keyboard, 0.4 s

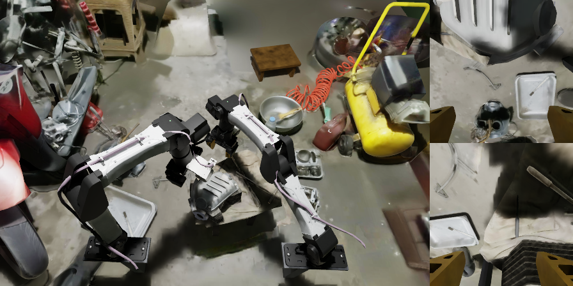R 35 887 570, -13 99 -11, 84 5 -54, 59. L -78 776 419, 9 99 5, -44 9 -89, 78. Camera 985, 1 83 56, 100 -2 0

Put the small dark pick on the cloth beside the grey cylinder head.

R> a1 r1 s1
